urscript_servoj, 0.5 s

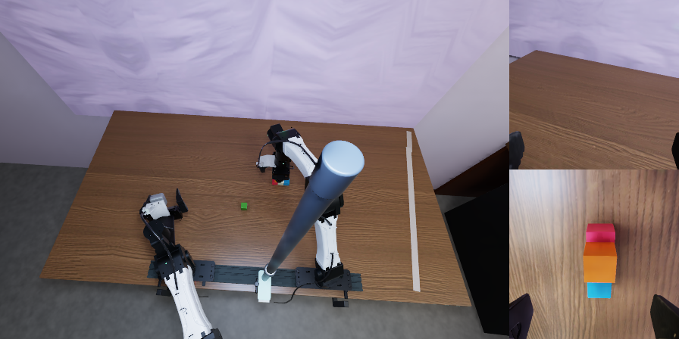R joints 23 128 109 -72 0 -67, 396 -80 97, -1 0 -100, 100 1 -1, 71. L joints 30 4 4 -8 14 -1, 223 336 206, 95 29 -11, 29 -95 7, 96. Camera -100 18 1009, 49 1 -87, 5 -100 2
servoj([0.3958, 2.2376, 1.9002, -1.2513, 0.0020, -1.1749]) # right
rq_move(66) # right
servoj([0.5161, 0.0685, 0.0723, -0.1311, 0.2371, -0.0247]) # left
rq_move(1) # left

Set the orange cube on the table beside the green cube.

servoj([0.3902, 2.2886, 1.8083, -1.1075, 0.0051, -1.1720]) # right
rq_move(0) # left
